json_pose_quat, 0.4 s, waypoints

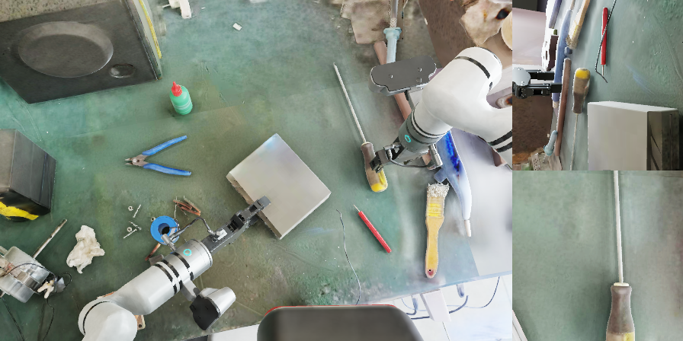R 373 -200 74, -1 -1 -100, 23 -97 0, 51. L 292 55 51, 57 -69 -45, -28 35 -89, 63. Camera 120 59 912, 28 -1 -96, -3 -100 0
{"right": {"position": [0.373, -0.200, 0.074], "rotation": [0.003, 0.993, 0.116, -0.003], "gripper": 0.051}, "left": {"position": [0.292, 0.055, 0.051], "rotation": [0.179, -0.286, 0.801, -0.494], "gripper": 0.063}}

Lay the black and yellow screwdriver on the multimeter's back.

{"right": {"position": [0.372, -0.200, 0.075]}, "left": {"position": [0.273, 0.078, 0.081], "rotation": [0.180, -0.287, 0.802, -0.492], "gripper": 0.064}}
